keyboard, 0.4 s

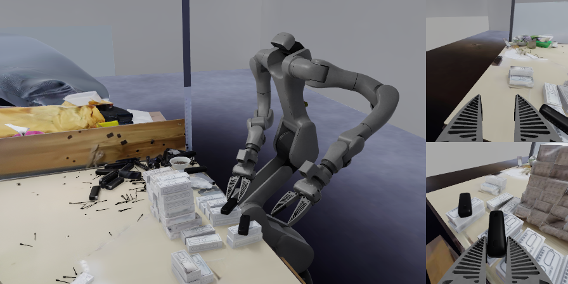R 89 829 1556, -35 62 -71, -90 0 44, 40. L 240 728 1234, -69 50 -52, -60 0 80, 69. Camera 921, 0 34 94, 100 0 0

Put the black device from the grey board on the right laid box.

R> z22
